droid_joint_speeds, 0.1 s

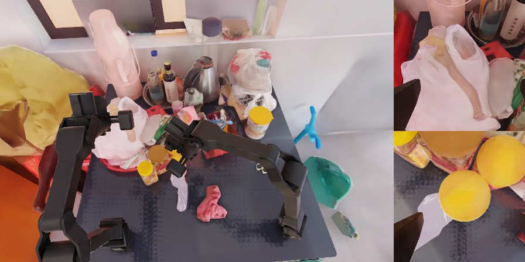R joints 56 110 98 -56 0 -1, 252 70 156, 21 31 -93, 84 -54 0, 84. L joints 0 70 74 -43 1 0, 354 305 296, 77 -1 -63, -1 -100 0, 86. Camera -125 28 877, 56 -3 -83, -7 -100 -2

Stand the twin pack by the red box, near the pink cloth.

[0.04, 0.24, -0.17, 0.40, 0.02, 0.03, 0.05, 0.00, 0.00, 0.00, 0.00, 0.00, 0.00, 0.00]
